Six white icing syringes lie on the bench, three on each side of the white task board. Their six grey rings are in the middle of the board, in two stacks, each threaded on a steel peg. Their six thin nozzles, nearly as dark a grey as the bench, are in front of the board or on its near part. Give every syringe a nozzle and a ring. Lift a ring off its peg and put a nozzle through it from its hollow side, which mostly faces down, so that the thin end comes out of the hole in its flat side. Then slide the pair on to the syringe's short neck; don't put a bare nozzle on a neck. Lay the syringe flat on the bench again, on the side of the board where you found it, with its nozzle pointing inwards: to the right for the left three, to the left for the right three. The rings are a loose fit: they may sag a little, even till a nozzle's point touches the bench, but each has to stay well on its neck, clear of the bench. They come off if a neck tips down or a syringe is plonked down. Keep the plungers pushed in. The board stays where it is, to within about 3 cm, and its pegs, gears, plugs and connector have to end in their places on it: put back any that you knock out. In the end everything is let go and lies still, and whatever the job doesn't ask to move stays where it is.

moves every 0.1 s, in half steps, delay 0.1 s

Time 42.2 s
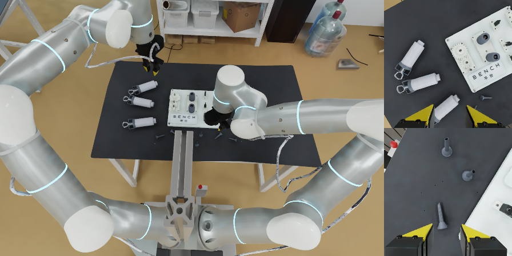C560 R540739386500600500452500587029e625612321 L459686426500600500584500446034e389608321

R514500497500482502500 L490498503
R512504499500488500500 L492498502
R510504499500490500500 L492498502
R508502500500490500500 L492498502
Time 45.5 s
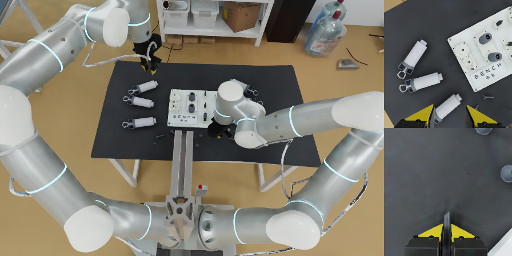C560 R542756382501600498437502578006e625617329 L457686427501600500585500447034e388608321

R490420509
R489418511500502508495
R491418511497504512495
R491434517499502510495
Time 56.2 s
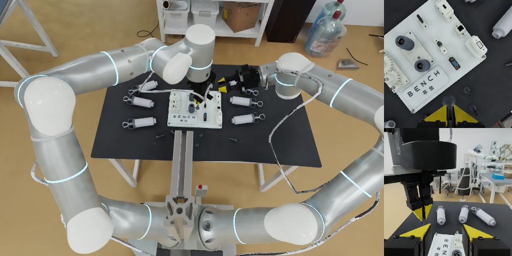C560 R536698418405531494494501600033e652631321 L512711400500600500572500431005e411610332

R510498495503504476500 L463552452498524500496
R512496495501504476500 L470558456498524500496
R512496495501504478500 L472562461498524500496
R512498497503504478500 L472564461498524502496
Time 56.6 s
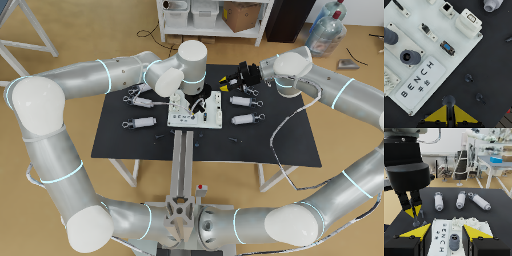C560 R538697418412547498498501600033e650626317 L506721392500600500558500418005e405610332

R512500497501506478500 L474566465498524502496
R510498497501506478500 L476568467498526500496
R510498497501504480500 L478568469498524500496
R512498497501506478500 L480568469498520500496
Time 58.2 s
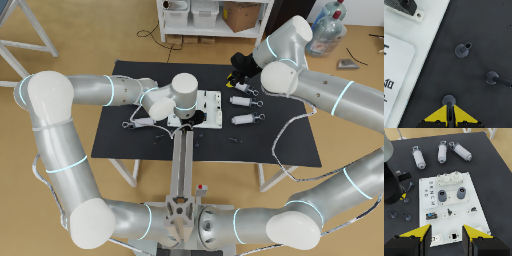C560 R547694420449586511522501597033e642614309 L499750383500600500531500405005e403618342

R514500499497510484500 L498504498
R514500499495510484500
R510502499497504490500
R506502502
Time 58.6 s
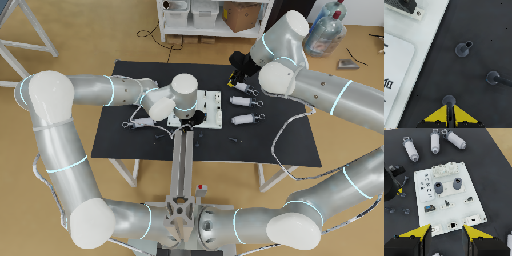C560 R549693420459590512529500596033e640612308 L499750383500600500531500405005e403618342

R506504502
R504504500
R504504500
R504502500
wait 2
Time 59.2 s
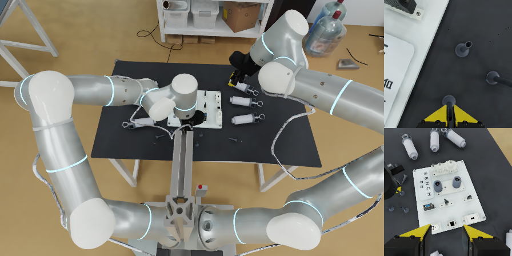C560 R549693420460591512529500596033e640612308 L499750383500600500531500405005e403618342

R508498502498508492500 L500500498498502500526
R514494503493516484500 L500500498498502500526
R512490503493518482500 L502490500500500500518
R510488507495518484500 L504478500
R512488505495518484500 L502456502500504500500
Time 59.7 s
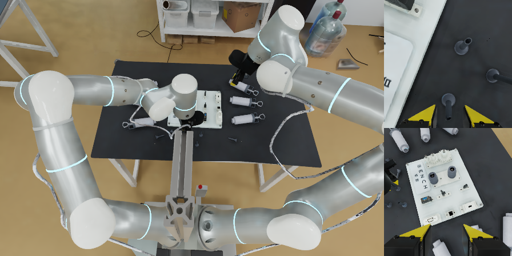C560 R552693420471595512540501592033e637611308 L498750382499600499531499405029e403618341

R514490505493520484500 L500442506502508498500
R512488507493520486500 L495446512504516498500
R513488509493520488500 L487458515502524498500
R514488507493522488500 L479472515500530498500
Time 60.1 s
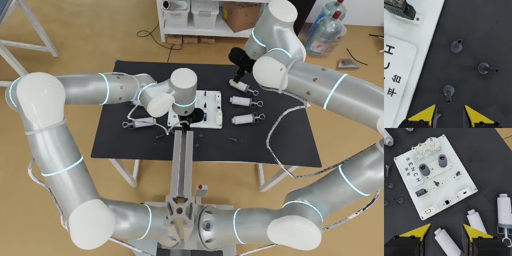C560 R556691420483598510553501585033e633609309 L497743382499600499521499402029e400616338

R514488507493522488500 L475482519502532498500
R512488507495522490500 L471488520502532498500
R513488509496524492500 L471488518500534498500
R514488507494524492500 L471488516500534498500
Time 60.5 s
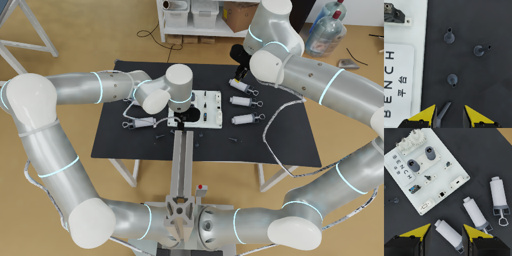C560 R559689421492599507567500575033e629607310 L491740384499600499496499400029e395616337

R514488507494526494500 L471488516500532500500
R512488507494526494500 L471488516500532500500
R512490505494526496500 L473488517502534498500
R510490507496524496500 L473488517502532498500
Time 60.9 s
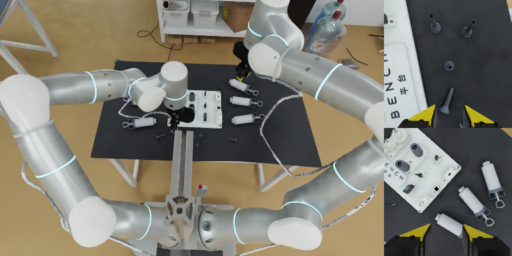C560 R562688422497600503580501561033e625606311 L486739387499600499470499405029e391617336

R510492507498520496500 L477492513500526498500
R506494506498514498500 L482494509500520500500
R504496502498510500500 L484498507500514500500
R504496502500508500500 L490500507500512498500
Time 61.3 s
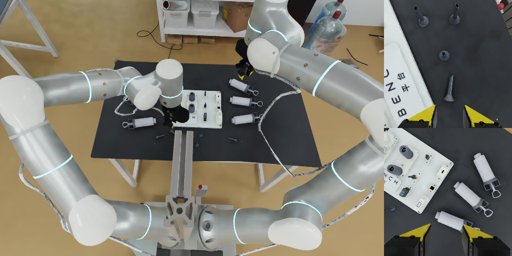C560 R564687422499600501587500550033e623605312 L481738389499600499453499412029e387618335

R504498502500506500500 L490502507500510498500
L492502504500508500500
L496504504
L498506504502504500500
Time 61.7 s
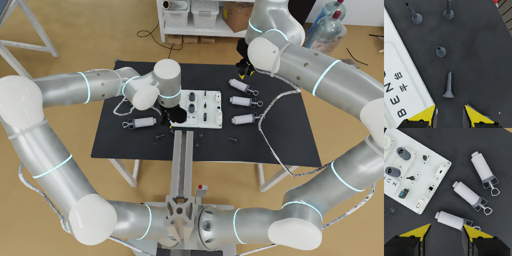C560 R565686423500600500588500547033e623605312 L479739389500600499447499415029e386618335

L498504502
L500502500
hold
hold
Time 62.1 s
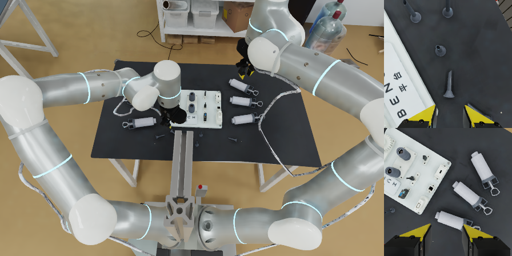C560 R565686423500600500588500547033e623605312 L479740389500600500446500416029e386619336

hold
L504508500500502500491
L508516498500502500491
L514536491498502500494
L517550489498502500500
L513564487
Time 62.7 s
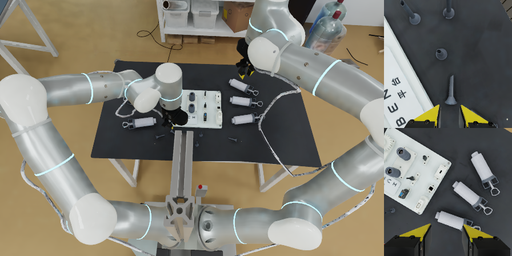C560 R565686423499600500588500547033e623605312 L481744389500600500445500416020e388620338

L509566489498502500500
L502558492
L498548494
L498528498
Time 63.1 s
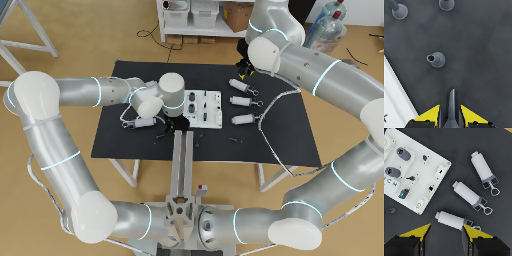C560 R565686423499600500588500547033e623605312 L483756387500600500444500417020e391625344

L498516500
L500506504500500500480
L498502504500500500480
L498500504502500500493
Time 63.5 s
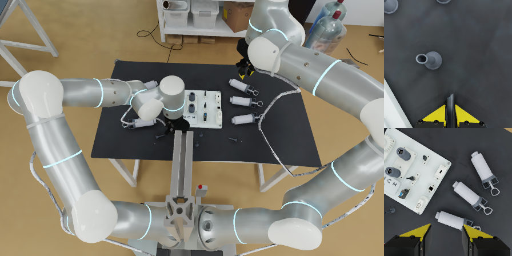C560 R565686423499600500588500547033e623605312 L483759387500600499444499417007e392626346

L498500504502500500495
L498500502500500500495
L498500500500500500495
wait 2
L498484500
L500468500
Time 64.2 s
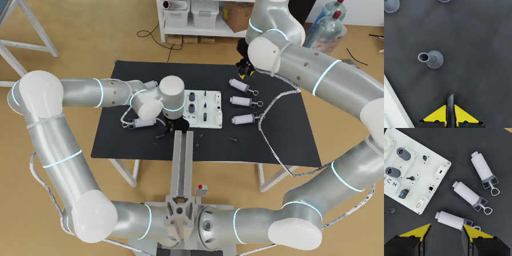C560 R565686423499600500588500547033e623605312 L483759387500600500444500417006e391626346

L504442504
L508422504
L510422503
L510422505500500494495
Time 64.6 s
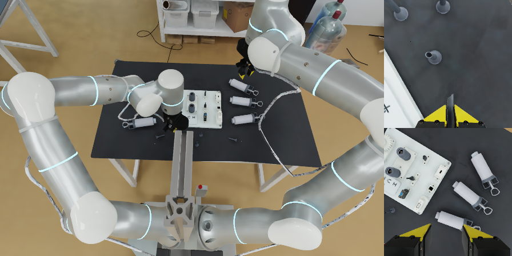C560 R565686423499600500588500547033e623605312 L482749387499600499445499417006e389622341

L508420506495498490495
L507438510497498490495
L507448518495496482495
L505454518487494475495
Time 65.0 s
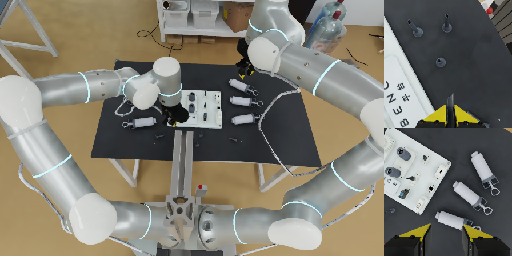C560 R565686423499600500588500547033e623605312 L483736388506600495445499417006e384619336

L497456524482490469495
L497458526482488467495
L499460524482488467495
L499462520482490467495
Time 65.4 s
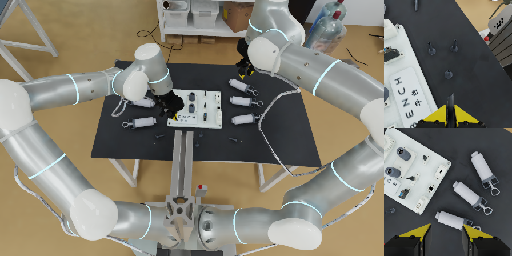C560 R565686423499600500588500547033e623605312 L484728391528595484450500414006e376623334

R490498497 L499462518482490467495
R478496495 L499462520482490467495
R453492490 L501462520482490467495
R433490486 L501462520484490467495
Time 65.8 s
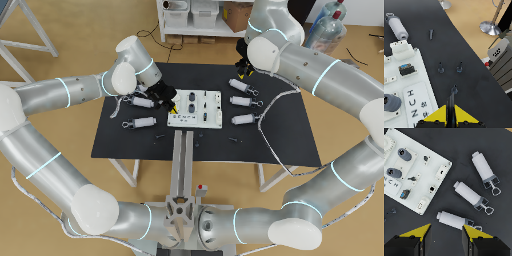C560 R563686422499600500589501546033e622605312 L485720395551582474455500411006e368627333

R419488484 L501464518486492467495
R417486482 L501464516486492469495
R439490487 L501476510491494478495
R441490489 L503478510491494478495
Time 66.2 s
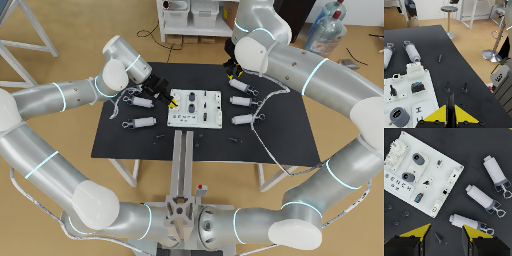C560 R550684419499600500589501546033e616604313 L485713399569566470461500408006e362631333

R433490488 L509468512489494473495
R441492489 L505478512491496480495
R437490485 L511484511491496478495
R431490486 L521478517490494470495
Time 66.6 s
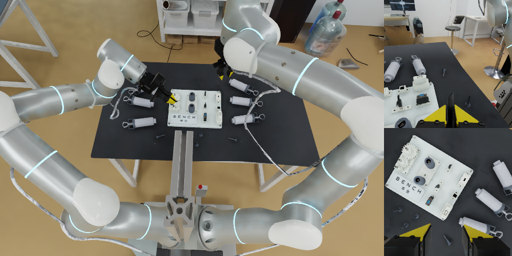C560 R539682417499600500589501546033e610603314 L486707402580552469464500407006e359635334

R441492487 L517488511491496478495
R439492487 L521492509491496478495
R431490486 L529484516490494470495
R441492487 L523492511493496478495
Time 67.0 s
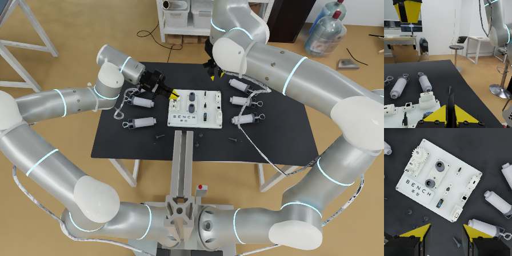C560 R528681415499600500589501546033e604602315 L489704406589535471469500405006e357640337

R439490485 L525494509493496478495
R433490486 L529482516492494470495
R441492489 L525490511491498476495
R445494487 L522494507493498480495
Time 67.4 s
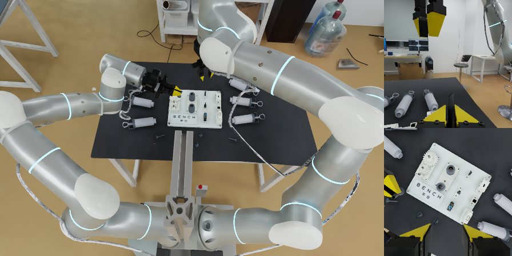C560 R517679413499600500589501546033e597602316 L493702409595517473473500404006e356648341

R451494489 L523488513495496478495
R451494489 L521488511493496480495
R457496490 L518492507495498484495
R468500492 L516490507497498484495
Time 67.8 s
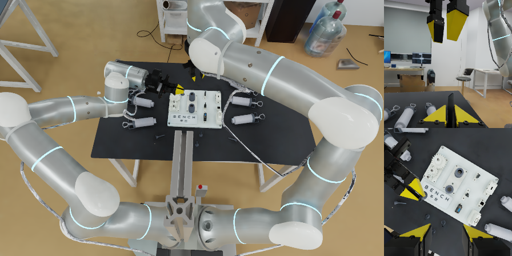C560 R509678411499600500589500546033e592602316 L496700412597504475475499403006e355655344

R474504493 L517490509497498484495
R478504493 L514492507495498486495
R480504495 L512492505497498488495
R480502495 L512492505497498490495
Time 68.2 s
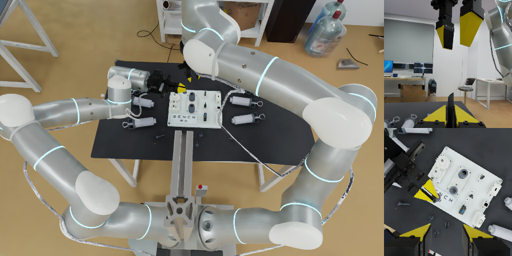C560 R505678410500600500589500546033e589602317 L498699414597494477477500403006e355660347

R484502495 L510494503498500492495
R486506495 L510494503499500490495
R488508497 L510492507499498488495
R492510496 L508494508498498492495
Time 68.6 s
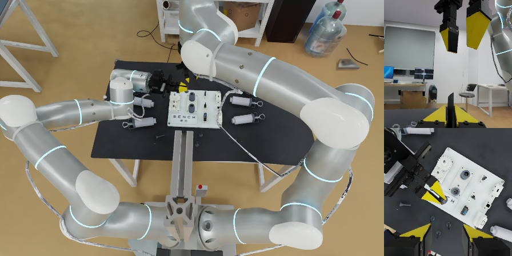C560 R503679410499600501589500546033e588602317 L500698414597487478478500402006e355664348

R494508496 L506494504
R494506496 L504494502
R496504496 L502496502
R496504496 L502496502
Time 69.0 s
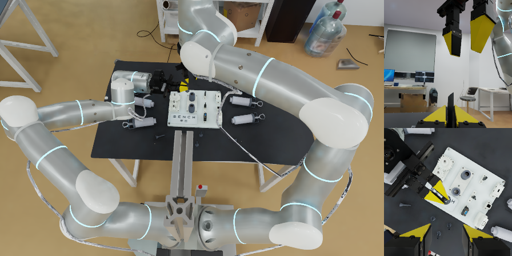C560 R503680410499600501589500547033e587602317 L501698415597485479479499402006e355665349

R496502498
hold
hold
hold
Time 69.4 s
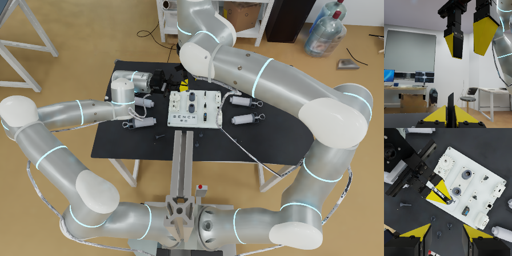C560 R502680410500600500588500547033e587603317 L501697415597485479479499402006e355665349

hold
R498504504498502500485
R496512508498502500485
R495526516500500498491
R491536523
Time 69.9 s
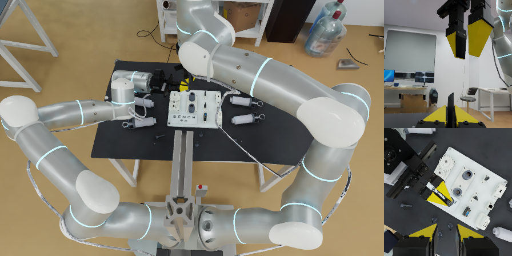C560 R501681411499600500589501546019e586603318 L501697415597485479479499402006e355665349

R491542525
R495540524
R501528518
R503524512
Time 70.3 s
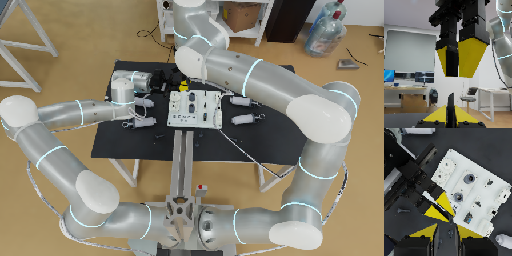C560 R499688414500600500588500547019e582605321 L501697415597485479479499402006e355665349

R503522510
R504524508
R506518504
R506514504
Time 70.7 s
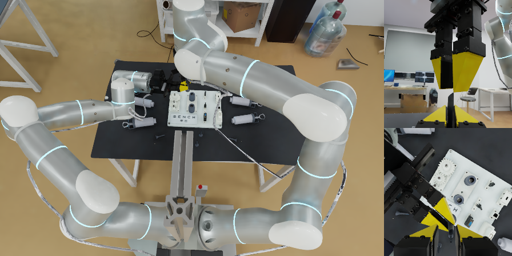C560 R498691415499600500588500547019e581606322 L501697415597485479479499402006e355665349

R506514504
R506518502
R508518502
R508516502
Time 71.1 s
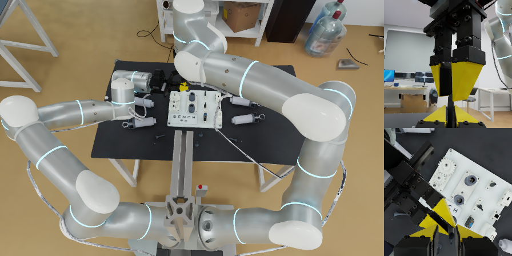C560 R498693415499600500588500547019e581606323 L501697415597485479479499402006e355665349

R506514504
R506512502500500500481
R506508502500500500481
R504506500498502500493
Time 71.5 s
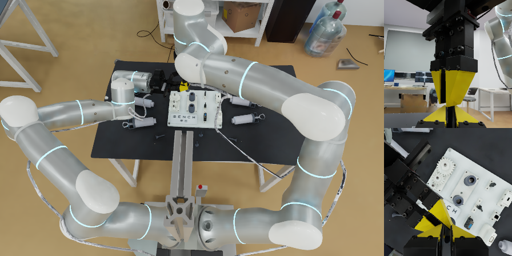C560 R499694416499600501588500547006e581607323 L501698415597485479479499402006e355666349

R502504498
R502504498
R502504498
R502504498
R502504498
R502504498
R502504498
R502504498
R502504498
R502504498
R502504498
R502504498
R502504498
R502504498 L500500500500500498529
R502504498 L500500500500500498529
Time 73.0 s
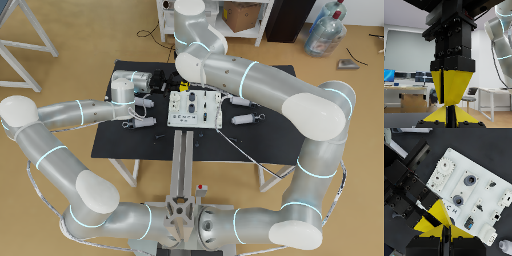C560 R499695416499600500589501546005e582607323 L501698415597485479479499402010e355666349

R502504498 L500500498500500500520
hold
hold
hold
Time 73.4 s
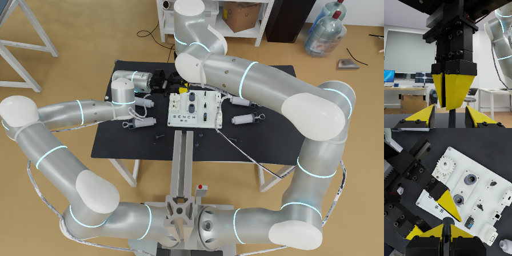C560 R499695416499600500589501546005e581607323 L501697415597484479479500402033e355666349

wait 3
L484504505
L468506508
L449508517500494506500
L437510521503490512500
R512510491 L449502517505486520500
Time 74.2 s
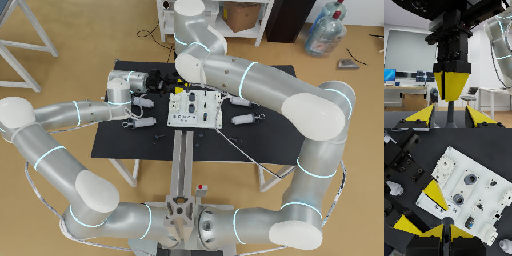C560 R499695416499600500589501546005e582607323 L494698417597486481480499402033e353663346

R521518481 L465496512503482526500
R536530468500494500496 L480486499503484524500
R544536460500490500496 L490482493503488522500
R546538455500490498496 L494486492503490518500
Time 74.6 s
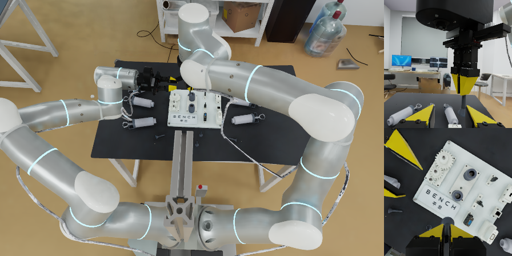C560 R503700412499600500588501548005e586605322 L487699420600503493493498400033e350653338

R546540453500486498496 L494488496503490518500
R546540453500480500496 L494490498501490518500
R549542451500478500496 L494488496501490518500
R536530464498486500496 L496490496501494512500
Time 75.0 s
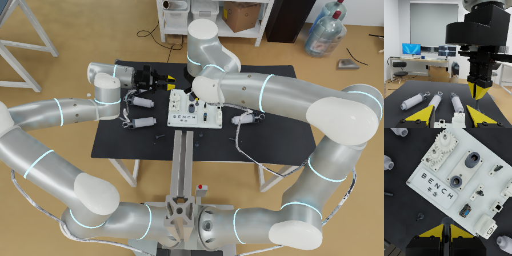C560 R512707404500600501582500558005e595603318 L485698421599516502502498400033e351645333

R534530462498484500496 L496490496501494512500
R536534462500480500496 L492494500501490516500
R543544452500478500496 L492490498501490518500
R532532464498484500496 L498490496501494512500
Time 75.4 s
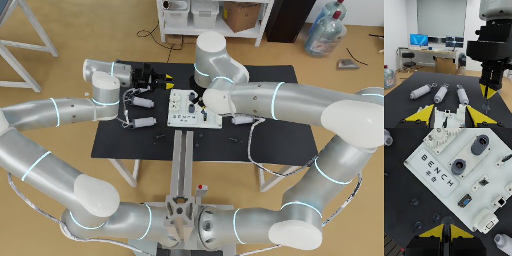C560 R519714397500600501574500568005e603603316 L483697421596526508509498400033e352639329

R530538466498484500496 L496492498501492512500
R528544470500480502496 L492494500499490516500
R536558460498478500496 L494490498499490518500
R526542471498486498496 L496492498501494512500
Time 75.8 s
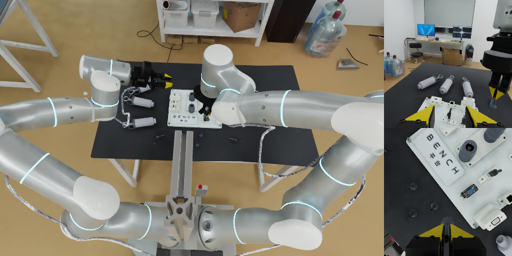C560 R525722391500600500564500577005e609603316 L481696422592536515516498401033e353634326

R525544475498486500496 L496494498501494512500
R525552479500480502496 L490496503497490516500
R534566468498478498496 L490490501497488518500
R527550475498486498496 L492490504501492512500
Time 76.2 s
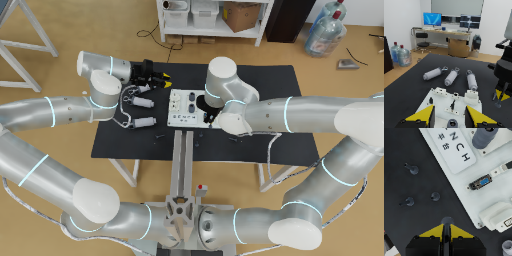C560 R529732386499600500553500585005e612605317 L480696422587546520523498403033e355629323

R523550477500488500496 L488490507499490516500
R525558479500482500496 L484492509495486522500
R527554477496486498496 L486488509501490518500
R517544485498494498496 L483488511497486518500
